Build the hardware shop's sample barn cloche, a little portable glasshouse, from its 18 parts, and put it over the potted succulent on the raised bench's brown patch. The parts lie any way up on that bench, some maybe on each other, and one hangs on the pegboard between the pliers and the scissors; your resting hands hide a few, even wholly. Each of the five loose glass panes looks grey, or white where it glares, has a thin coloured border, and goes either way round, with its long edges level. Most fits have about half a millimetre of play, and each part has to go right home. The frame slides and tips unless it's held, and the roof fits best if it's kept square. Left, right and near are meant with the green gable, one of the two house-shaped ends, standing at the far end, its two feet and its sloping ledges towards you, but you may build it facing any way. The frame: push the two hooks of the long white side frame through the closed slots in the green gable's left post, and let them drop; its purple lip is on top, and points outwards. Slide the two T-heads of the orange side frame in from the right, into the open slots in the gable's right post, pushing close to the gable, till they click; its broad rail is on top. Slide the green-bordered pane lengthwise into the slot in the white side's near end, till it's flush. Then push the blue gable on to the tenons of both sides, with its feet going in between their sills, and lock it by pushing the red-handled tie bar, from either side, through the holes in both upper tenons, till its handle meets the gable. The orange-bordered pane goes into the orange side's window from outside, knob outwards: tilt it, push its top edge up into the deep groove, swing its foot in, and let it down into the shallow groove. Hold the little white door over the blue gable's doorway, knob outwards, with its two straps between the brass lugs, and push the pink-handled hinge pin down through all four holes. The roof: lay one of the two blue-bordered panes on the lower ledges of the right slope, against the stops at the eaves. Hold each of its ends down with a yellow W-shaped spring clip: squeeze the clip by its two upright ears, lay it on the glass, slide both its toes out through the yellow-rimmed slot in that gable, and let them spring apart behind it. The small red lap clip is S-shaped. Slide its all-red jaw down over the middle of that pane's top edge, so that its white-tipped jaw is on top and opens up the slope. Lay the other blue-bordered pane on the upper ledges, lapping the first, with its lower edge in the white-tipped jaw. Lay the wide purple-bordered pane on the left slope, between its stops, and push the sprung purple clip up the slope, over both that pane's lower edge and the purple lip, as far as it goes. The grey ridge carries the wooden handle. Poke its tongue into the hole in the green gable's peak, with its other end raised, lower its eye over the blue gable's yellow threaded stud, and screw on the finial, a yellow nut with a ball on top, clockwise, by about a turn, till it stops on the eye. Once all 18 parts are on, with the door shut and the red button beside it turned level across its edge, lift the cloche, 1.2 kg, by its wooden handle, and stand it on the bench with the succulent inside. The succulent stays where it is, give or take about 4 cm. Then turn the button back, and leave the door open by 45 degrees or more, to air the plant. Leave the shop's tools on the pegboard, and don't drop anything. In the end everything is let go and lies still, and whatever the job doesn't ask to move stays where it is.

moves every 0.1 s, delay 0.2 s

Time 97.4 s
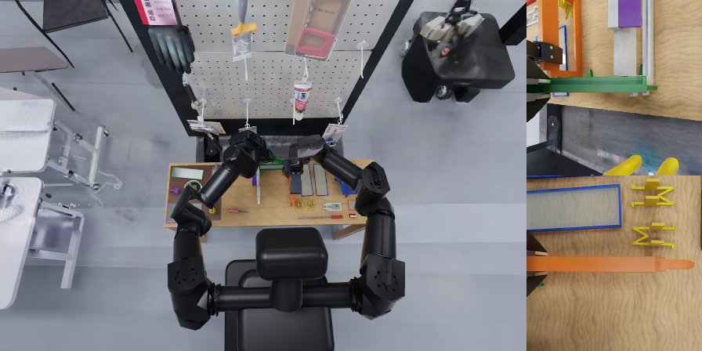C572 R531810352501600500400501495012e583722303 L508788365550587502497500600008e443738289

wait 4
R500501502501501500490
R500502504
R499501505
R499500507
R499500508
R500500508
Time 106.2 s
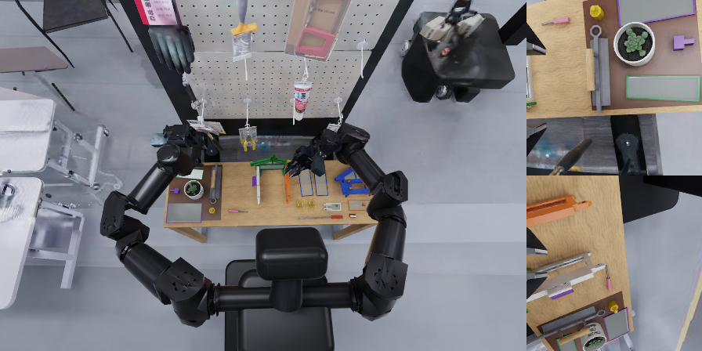C572 R524778343436569465423447535017e595723299 L436768356514599500506499600065e400714276

R499497496494504508500 L470508503501501504500
R500500495493505508500 L463511503500500506500
R500500497496504505500 L478507502500500504500
R501500497496504505500 L483514502500500502500
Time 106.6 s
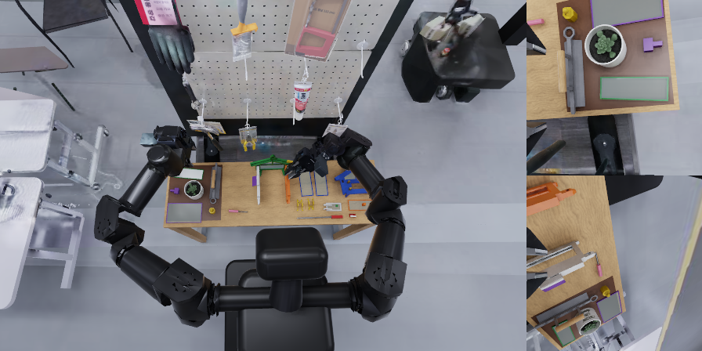C572 R524777341428559464431443544017e596727297 L424771357508600500508499600065e398713274

R500497496495504508500 L480523503501501503500
R500499495493505509500 L475528501500500504500
R500500495493506508500 L482530501
R500500495494505508500 L488533502500500502500
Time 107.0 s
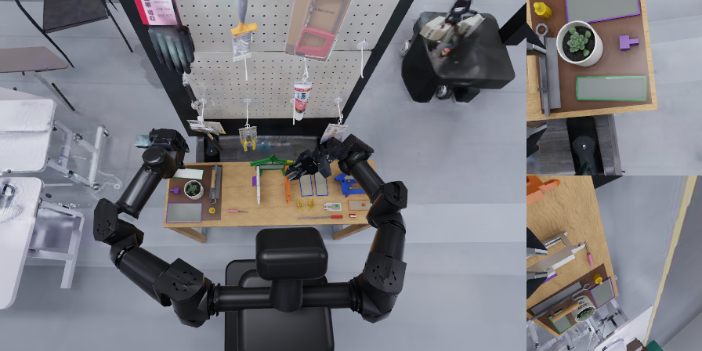C572 R524776340420549464440440553017e597730294 L417779357504600501509499600065e398715273

R500498495494505508500 L492535501
R499499497496503505500 L495522501
R500499497496503506500 L494522501
R499497496494505508500 L495529504500500501500
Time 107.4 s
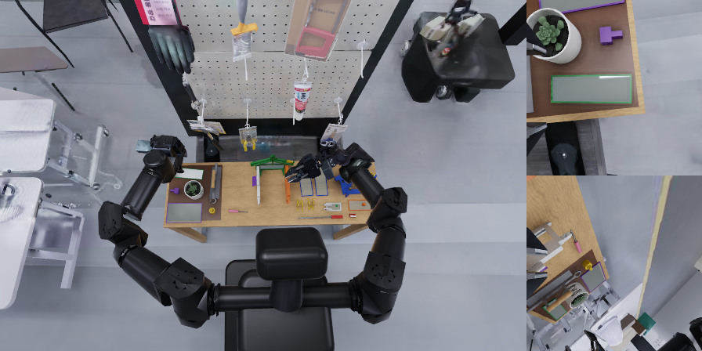C572 R524776337414538465449440562017e598734291 L412792357502600500509500600065e400718274

R500500494493505508500 L493536501
R500499497496503505500 L496523501
R499499497496503505500 L495519501500500501500
R499497497495504507500 L497520503
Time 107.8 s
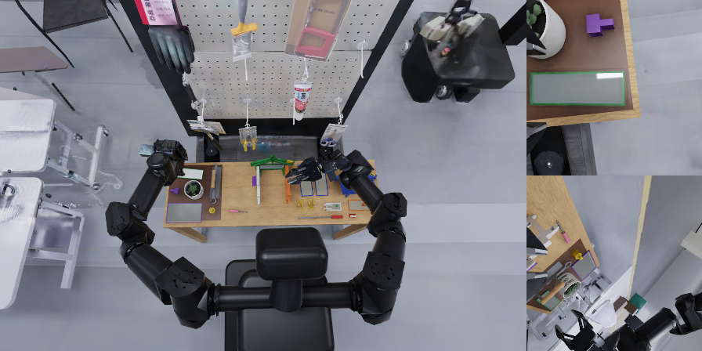C572 R524775336409525468460441570017e599737287 L410804358501600500509500600065e404722277

R500500496495504506500 L497520500
R500499497497503505500 L497515500
R500498498498502504500 L498510501
R500498498497503504500 L500509501
